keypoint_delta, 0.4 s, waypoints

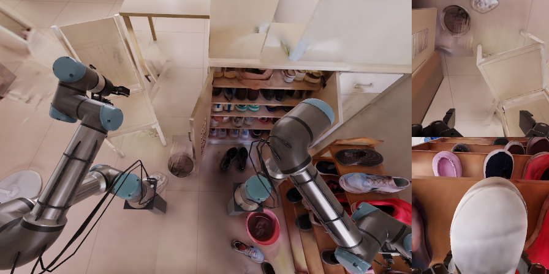R 772 800 -27, 57 82 2, -3 0 100, 79. L -399 643 581, 1 88 48, -100 -1 4, 88. Camera 860, 2 87 48, 100 -2 0

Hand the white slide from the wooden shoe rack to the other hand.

R481449501500499540500501459 L511489503509501506507503488
